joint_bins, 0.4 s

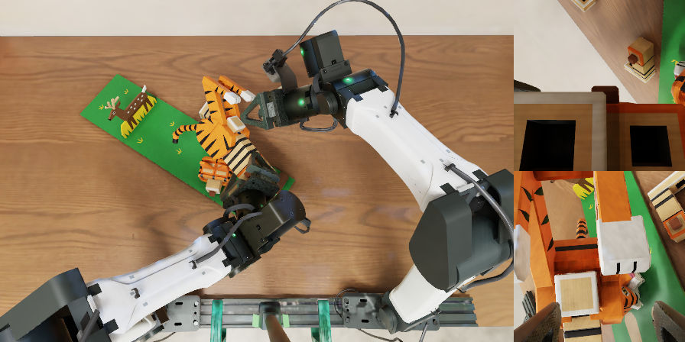R joints 24 110 88 -36 -44 11, 385 32 202, 10 79 -61, 47 -58 -67, 59. L joints -58 84 38 1 -54 90, 293 50 157, 91 9 -41, -38 59 -71, 63. Camera 65 33 784, 33 -1 -95, -1 -100 0

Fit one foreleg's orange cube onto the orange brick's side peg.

116 154 168 84 178 94 165 128 128 128 128 128 128 63
